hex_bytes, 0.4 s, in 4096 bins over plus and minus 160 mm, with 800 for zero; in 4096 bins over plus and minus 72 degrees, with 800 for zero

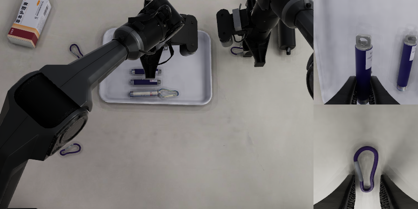R 231 843 439, -1 100 -3, -3 3 100, 24. L -13 792 410, -13 96 24, 1 25 -97, 11. Camera 856, 1 94 33, 100 -1 0

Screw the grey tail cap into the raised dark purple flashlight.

81080C7FC7FB7FE7F6C058288338BD7EA7E9802FFF
